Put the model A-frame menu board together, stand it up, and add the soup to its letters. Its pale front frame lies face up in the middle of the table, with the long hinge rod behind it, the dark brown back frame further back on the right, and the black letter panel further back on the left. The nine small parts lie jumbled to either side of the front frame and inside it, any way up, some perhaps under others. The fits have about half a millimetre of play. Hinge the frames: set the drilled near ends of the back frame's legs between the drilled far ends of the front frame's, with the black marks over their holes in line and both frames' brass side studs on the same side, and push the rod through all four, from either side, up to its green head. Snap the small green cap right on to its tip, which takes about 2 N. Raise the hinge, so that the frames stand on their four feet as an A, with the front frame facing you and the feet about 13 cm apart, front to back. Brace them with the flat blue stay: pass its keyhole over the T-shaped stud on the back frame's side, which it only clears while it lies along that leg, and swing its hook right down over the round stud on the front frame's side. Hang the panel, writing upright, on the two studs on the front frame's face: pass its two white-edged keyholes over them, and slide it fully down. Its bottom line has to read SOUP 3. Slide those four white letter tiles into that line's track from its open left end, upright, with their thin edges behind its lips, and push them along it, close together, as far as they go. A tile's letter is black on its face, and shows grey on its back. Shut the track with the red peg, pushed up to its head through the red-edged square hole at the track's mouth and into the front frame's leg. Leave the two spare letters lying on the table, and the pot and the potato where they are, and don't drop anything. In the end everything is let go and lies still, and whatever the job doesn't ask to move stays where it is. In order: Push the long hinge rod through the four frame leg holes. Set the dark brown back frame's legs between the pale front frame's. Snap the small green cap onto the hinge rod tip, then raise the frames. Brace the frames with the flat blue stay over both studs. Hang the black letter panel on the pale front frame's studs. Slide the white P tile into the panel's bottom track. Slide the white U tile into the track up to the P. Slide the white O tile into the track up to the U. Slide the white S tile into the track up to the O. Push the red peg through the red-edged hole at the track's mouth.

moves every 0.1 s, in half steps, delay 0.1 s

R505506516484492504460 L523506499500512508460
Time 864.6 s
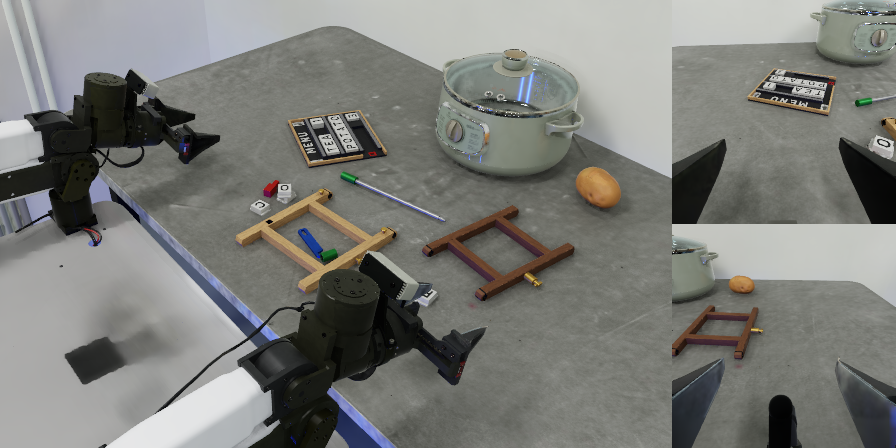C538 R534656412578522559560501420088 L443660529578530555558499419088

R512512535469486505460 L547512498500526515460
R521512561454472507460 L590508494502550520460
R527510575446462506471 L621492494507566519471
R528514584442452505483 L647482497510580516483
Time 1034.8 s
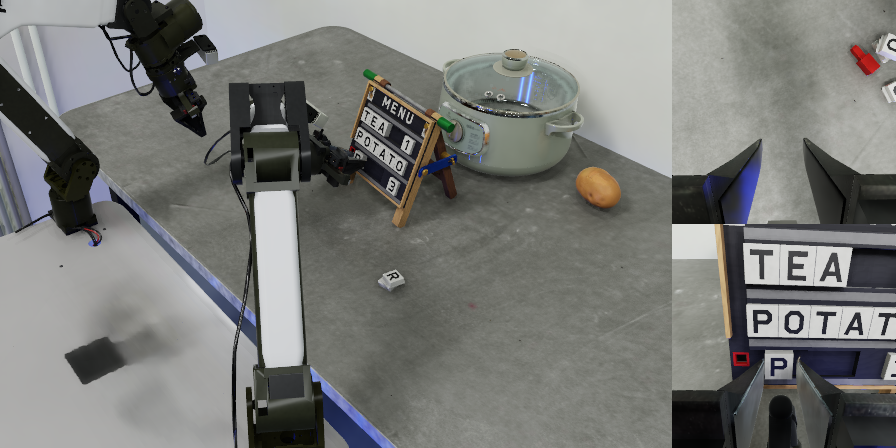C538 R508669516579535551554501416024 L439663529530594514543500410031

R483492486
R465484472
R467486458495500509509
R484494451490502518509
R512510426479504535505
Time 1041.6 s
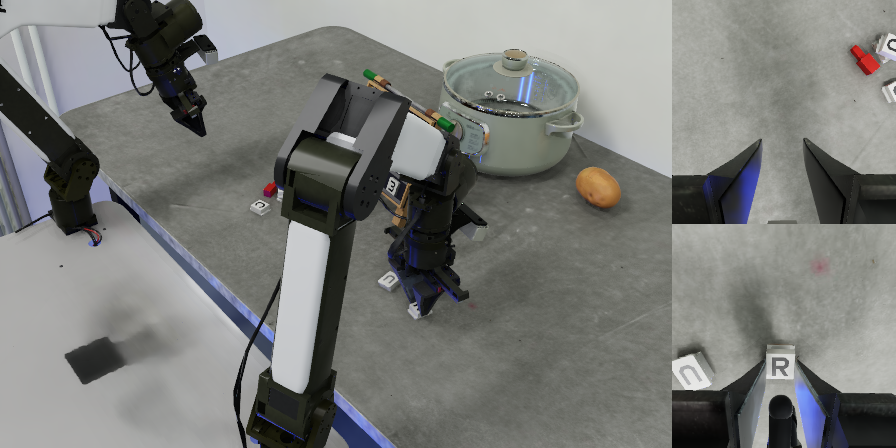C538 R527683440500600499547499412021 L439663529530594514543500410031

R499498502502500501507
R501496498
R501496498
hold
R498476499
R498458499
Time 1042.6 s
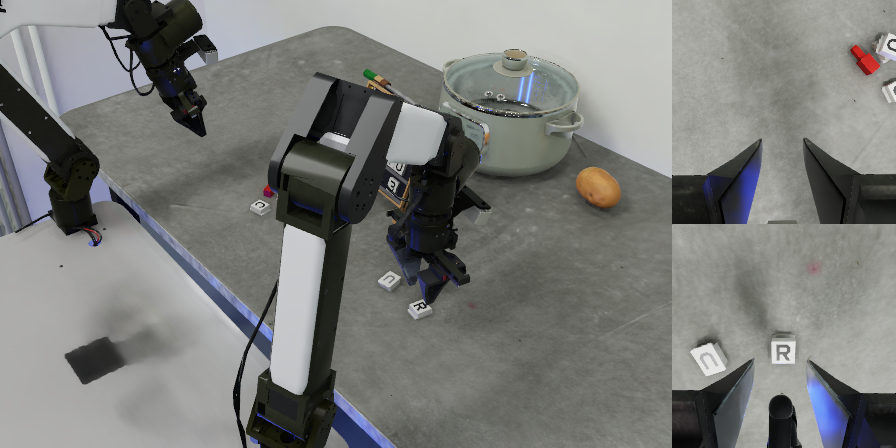C538 R527676441500600500542500409040 L439663529530594514543500410031

R481492528500576500500
R478498531500582500500
R477502533497586501500
R477500533497588501500
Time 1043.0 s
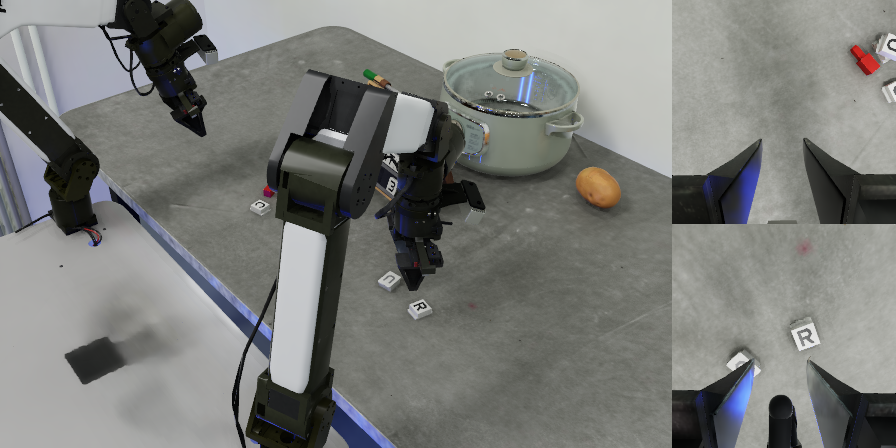C538 R523674447500600501501501400040 L439663529530594514543500410031

R478500531500590500500
R477500528500590500500
R482502524498572499500
R488502517498556499500
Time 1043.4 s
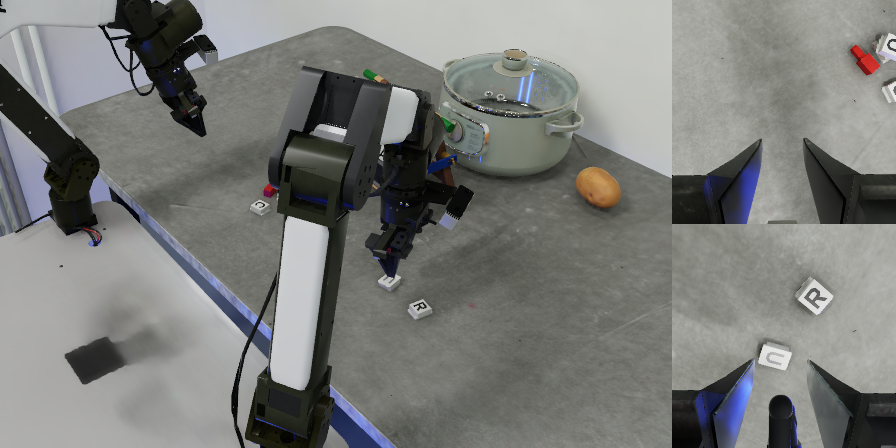C538 R519674453500600501457501410040 L439663529530594514543500410031

R494502506497536501500
R497502501498522499500
R498502499496510499500
R499502497496504499500
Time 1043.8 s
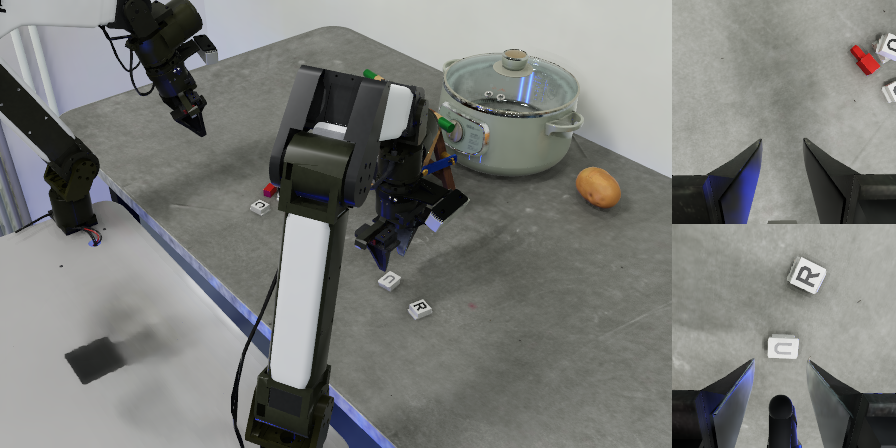C538 R518674456500600502435501424040 L439663529530594514543500410031

R499502496
R500502494
R499502496
R501502496
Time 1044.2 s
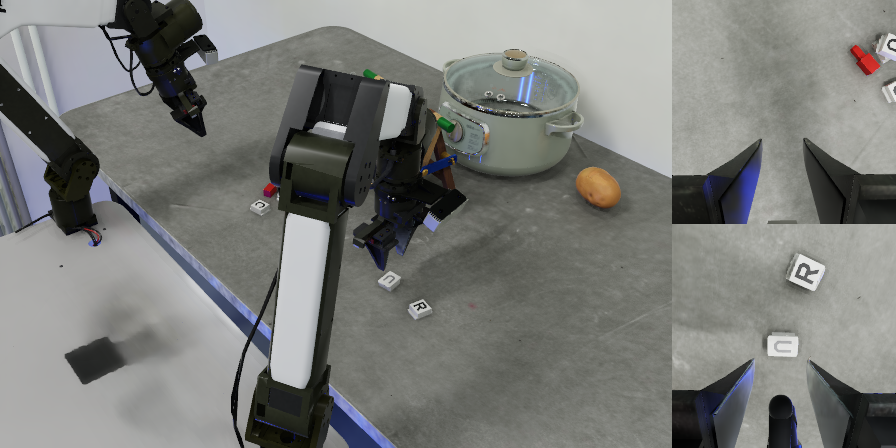C538 R518674456500600501434501424040 L439663529530594514543500410031

R501502496
hold
hold
hold
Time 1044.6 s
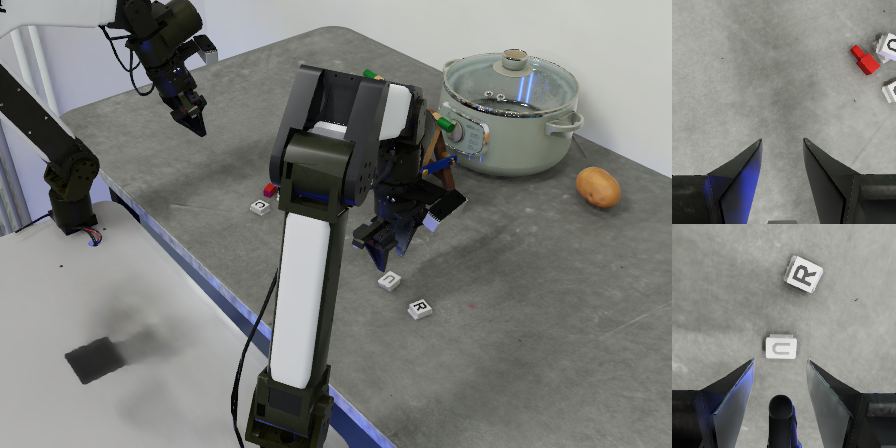C538 R518674455501600500434500425040 L439663529530594514543500410031

R500514500
R500526500
R499526502
R501522504
R501518504
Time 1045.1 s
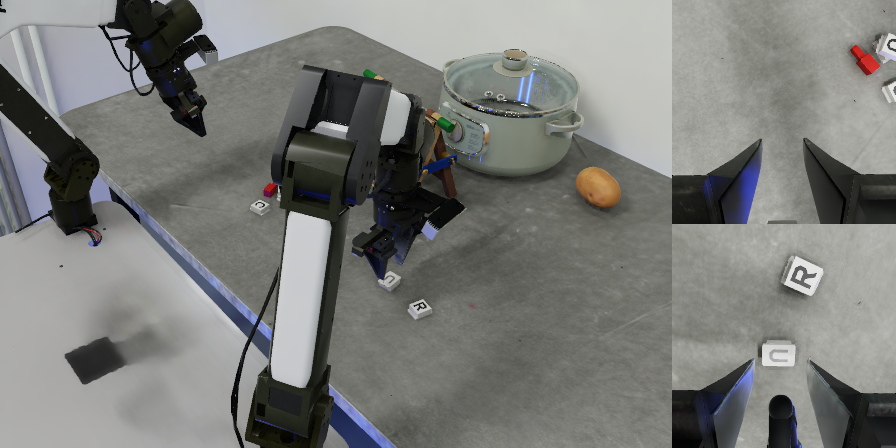C538 R517678455501600499434500425040 L439663529530594514543500410031

R501518503
R501518503
R501512503
R501512503
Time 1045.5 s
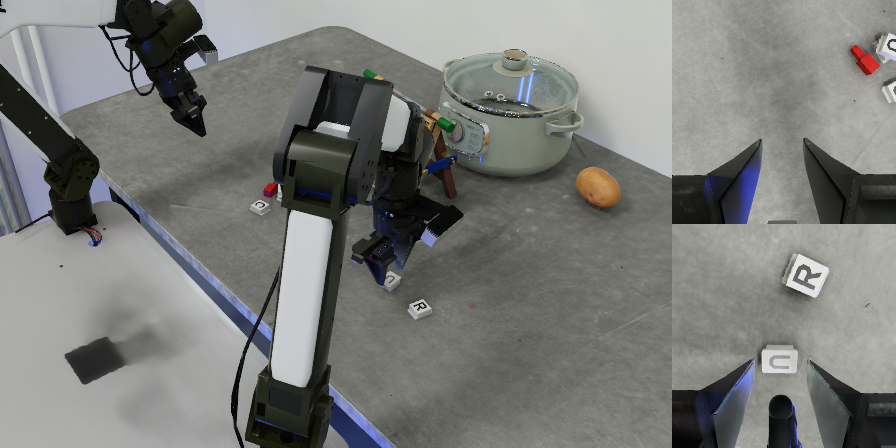C538 R517681455501600500434500425040 L439663529530594514543500410031

R501512503
R500512500
R499508502
R501504503502500501475
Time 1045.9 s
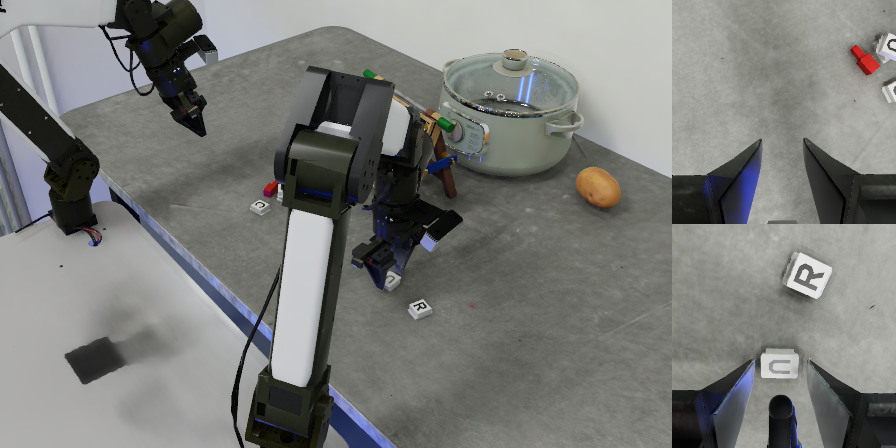C538 R517682455501600500434500425040 L439663529530594514543500410031

R501502503502500501475
R500502500502500501486
R500502500502500501488
R500502500499500502488
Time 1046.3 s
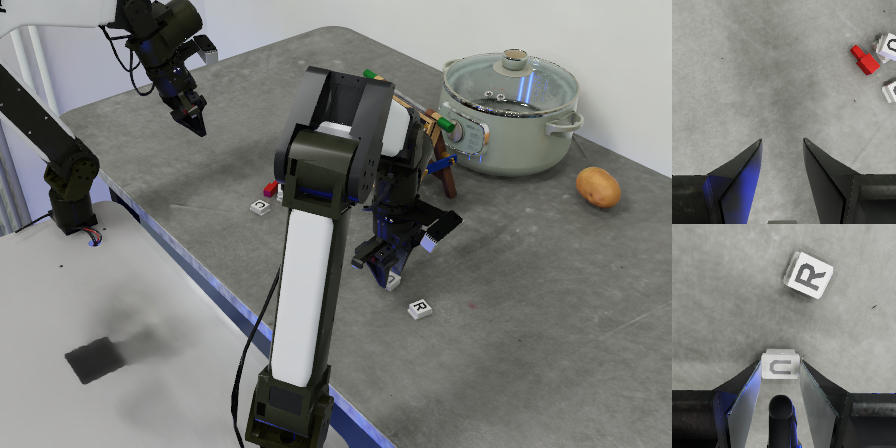C538 R517683455501600500434501425029 L439663529530594514543500410031

R499502502499500502488
hold
hold
hold
